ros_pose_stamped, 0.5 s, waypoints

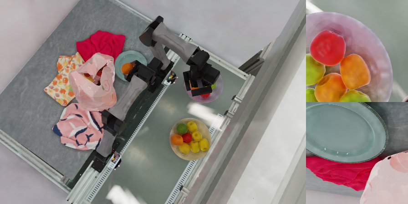R -133 158 186, -61 11 -79, 3 -99 -16, 60. L 188 330 151, 23 2 -97, -72 -67 -18, 73. Camera 170 -58 1053, -10 16 -98, 84 55 0
right_pose: {position: {x: -0.1325, y: 0.1581, z: 0.1859}, orientation: {x: -0.945, y: -0.040, z: 0.318, w: 0.070}}
right_gripper: {position: 0.0602}
left_pose: {position: {x: 0.1884, y: 0.3302, z: 0.1515}, orientation: {x: -0.908, y: 0.402, z: -0.101, w: 0.053}}
left_gripper: {position: 0.0731}

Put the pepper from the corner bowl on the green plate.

right_pose: {position: {x: -0.1386, y: 0.1590, z: 0.1857}, orientation: {x: -0.944, y: -0.031, z: 0.323, w: 0.063}}
right_gripper: {position: 0.0530}
left_pose: {position: {x: 0.1882, y: 0.3304, z: 0.1516}, orientation: {x: -0.908, y: 0.402, z: -0.101, w: 0.053}}
